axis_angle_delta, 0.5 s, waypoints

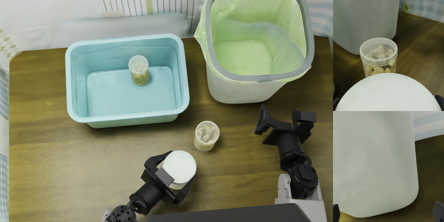R 437 -254 177, 93 -1 -38, -13 -95 -30, 89. L 318 14 147, 61 -74 -28, -77 -64 -1, 86. Camera 153 64 1273, 27 -2 -96, -8 -100 0

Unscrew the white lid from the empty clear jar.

right position: -4.4 4.8 -2.5; rotation: -0.07 -0.45 0.89 18.0; gripper: 8.9
left position: -0.6 0.0 -0.6; rotation: -0.18 0.06 -0.98 0.8; gripper: 9.0
